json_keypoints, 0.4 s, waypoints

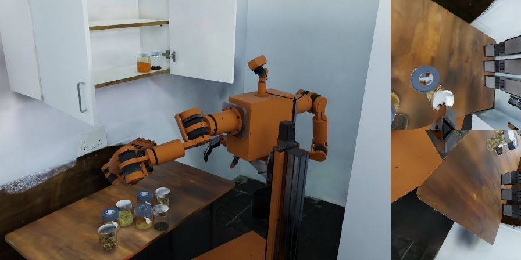R 344 -52 165, -14 10 -98, -99 -5 14, 114, tips -129 -30 147, -223 -160 112, -204 -195 107, -176 -221 95. L 404 444 244, -13 0 -99, 93 -33 -13, 89, tips -130 47 138, -181 149 125, -156 178 123, -127 200 112. Base. Head 28 33. Camera -1214 1283 1128, 77 -54 -34, -58 -82 0
{"right": {"points": [361.5, -64.4, 282.7, 410.5, -48.5, 155.2, 278.0, -55.8, 173.9], "thumb": [-128.7, -30.0, 147.4], "index": [-223.4, -160.3, 112.1], "middle": [-204.3, -195.1, 107.1], "ring": [-175.9, -220.8, 95.5]}, "left": {"points": [419.5, 443.3, 362.5, 454.5, 425.9, 236.7, 352.9, 462.0, 250.3], "thumb": [-130.0, 47.3, 138.5], "index": [-181.2, 149.3, 124.6], "middle": [-156.5, 178.2, 123.2], "ring": [-126.8, 200.3, 112.5]}, "base": [0.0, 0.0, 0.000], "head": [0.488, 0.575]}

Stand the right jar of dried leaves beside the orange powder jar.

{"right": {"points": [361.5, -64.4, 282.4, 410.4, -48.4, 154.9, 277.9, -55.9, 173.6], "thumb": [-129.0, -29.9, 147.4], "index": [-223.2, -160.2, 112.2], "middle": [-204.9, -195.6, 107.1], "ring": [-175.3, -220.4, 96.2]}, "left": {"points": [364.2, 433.7, 251.8, 392.9, 412.5, 125.2, 298.6, 462.1, 141.4], "thumb": [-129.9, 47.5, 138.4], "index": [-181.3, 149.3, 124.6], "middle": [-156.6, 178.3, 123.1], "ring": [-127.5, 200.9, 112.1]}, "head": [0.485, 0.574]}
